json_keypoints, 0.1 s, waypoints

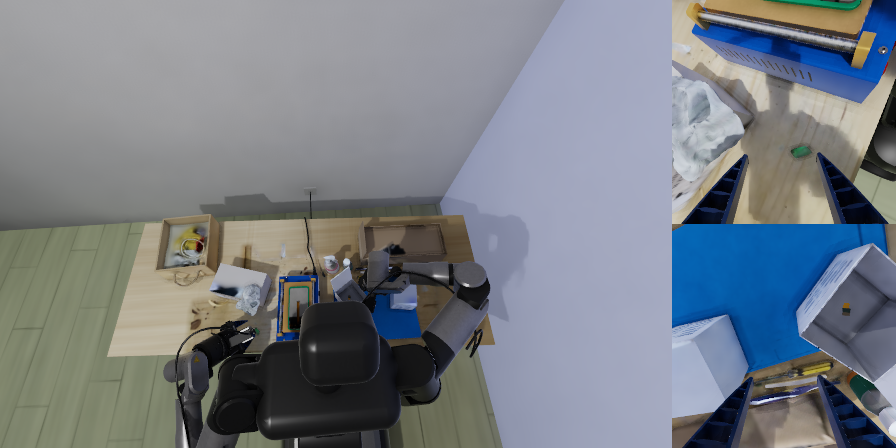R 300 -190 133, 5 -7 -100, 35 94 -5, 57. L 176 306 116, 45 -43 -78, -87 -39 -29, 59. Camera 21 -26 1299, 44 -2 -90, -7 -100 -1
{"right": {"points": [294.4, -180.6, 252.8, 287.0, -225.7, 135.4, 313.6, -153.5, 131.3]}, "left": {"points": [122.5, 357.1, 210.5, 141.9, 290.4, 105.0, 210.7, 321.3, 127.5]}}

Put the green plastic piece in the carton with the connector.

{"right": {"points": [311.3, -229.0, 259.6, 293.6, -287.9, 144.7, 335.4, -196.1, 135.9]}, "left": {"points": [136.7, 338.8, 208.3, 134.4, 286.8, 95.0, 199.4, 288.4, 113.1]}}
